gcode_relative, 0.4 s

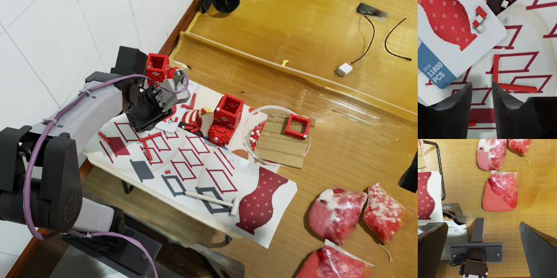R 277 -279 312, 50 -2 -86, -3 -100 0, 87. L 289 290 65, 40 -15 -91, -60 -79 -13, 24. Camera -20 -21 800, 41 18 -89, 44 -90 1

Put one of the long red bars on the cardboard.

T2 G91 G1 X-1.4 Y-0.2 Z-7.2 A-0.2 B1.6 C-0.1 S22.9
